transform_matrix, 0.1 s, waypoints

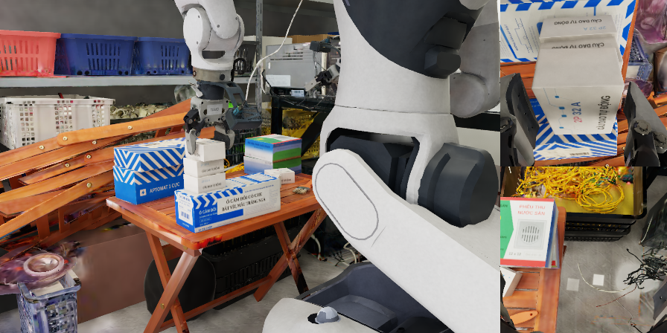R 461 -256 268, 81 9 -57, 11 -99 1, 126. L 256 299 167, 14 0 -99, 0 100 0, 75. Camera -499 786 334, 76 -61 -22, -62 -78 0
right matrix: 0.570 0.108 0.815 0.461 0.066 -0.994 0.085 -0.256 0.819 0.006 -0.574 0.268; gripper: 0.126
left matrix: -0.990 -0.004 0.141 0.256 -0.004 1.000 -0.002 0.299 -0.141 -0.003 -0.990 0.167; gripper: 0.075

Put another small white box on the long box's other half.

left matrix: -0.990 -0.007 0.139 0.256 -0.008 1.000 -0.004 0.299 -0.139 -0.005 -0.990 0.201; gripper: 0.079
